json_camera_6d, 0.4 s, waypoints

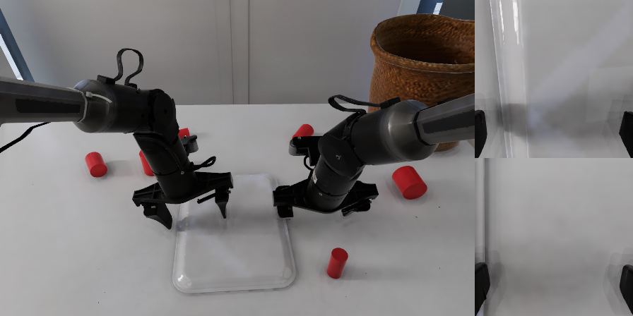R 142 93 582, 3 50 87, 100 -7 1, 99. L -72 102 574, 23 74 64, 97 -19 -12, 99. Camera 472, -2 -77 -64
{"right": {"position": [0.142, 0.093, 0.582], "rotation": [-0.061, -0.866, 0.496, 0.998, -0.066, 0.007], "gripper": 0.099}, "left": {"position": [-0.072, 0.102, 0.574], "rotation": [-0.035, -0.649, 0.760, 0.973, -0.194, -0.121], "gripper": 0.099}}

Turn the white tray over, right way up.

{"right": {"position": [0.142, 0.103, 0.591], "rotation": [-0.063, -0.863, 0.501, 0.998, -0.069, 0.008], "gripper": 0.100}, "left": {"position": [-0.070, 0.110, 0.577], "rotation": [-0.027, -0.641, 0.767, 0.974, -0.189, -0.124], "gripper": 0.099}}
